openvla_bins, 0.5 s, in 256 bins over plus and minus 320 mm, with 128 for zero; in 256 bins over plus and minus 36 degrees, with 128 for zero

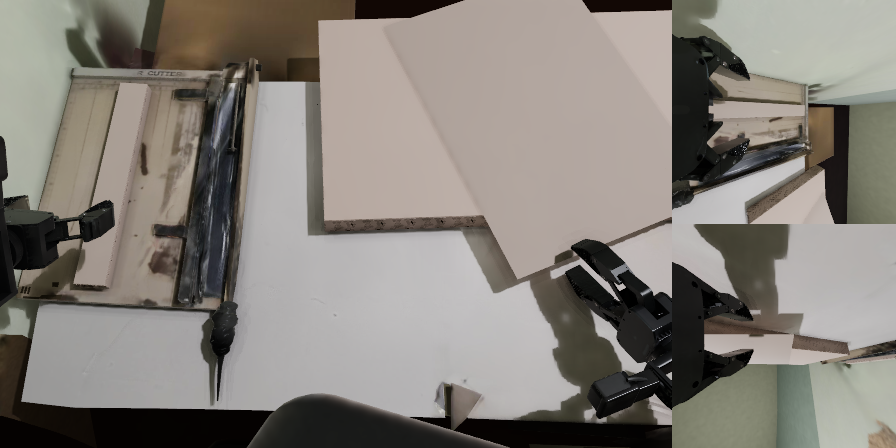R 348 50 818, -42 -62 67, -17 -67 -72, 28. L -355 -28 763, 4 -33 94, 100 6 -2, 72. Camera 838, 0 -35 -94

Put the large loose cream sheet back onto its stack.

136 133 99 128 128 128 87 128 128 128 128 128 128 224
